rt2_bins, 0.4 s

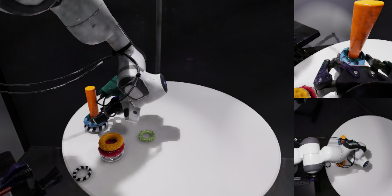R 509 179 63, -45 72 -53, 86 51 -2, 88. Camera 184 -485 537, 60 64 -48, 72 -69 -1

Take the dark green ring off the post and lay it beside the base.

0 126 131 126 128 128 128 0
